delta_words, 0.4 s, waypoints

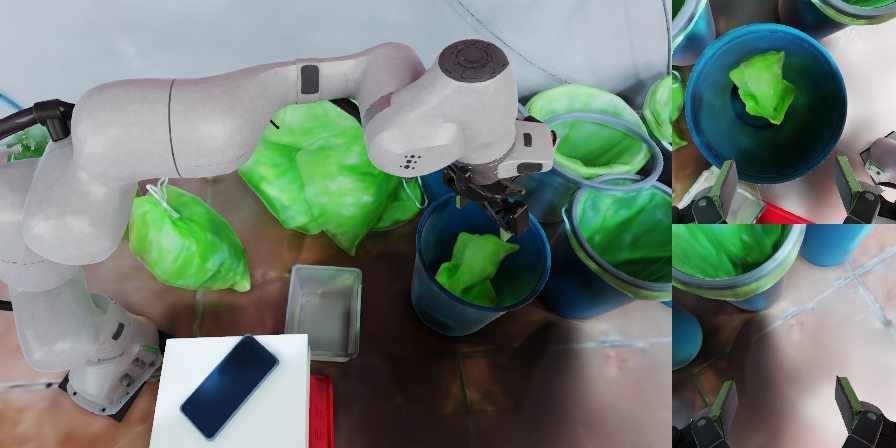R 572 683 151, 20 89 41, 90 0 -44, 88. L 249 647 371, 32 95 -1, 59 -21 -78, 87. Camera 1065, 0 87 49, 100 0 0

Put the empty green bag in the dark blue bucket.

L left 12 up 5 near 10 tipnear 2 cw 2 tipleft 1 open 1
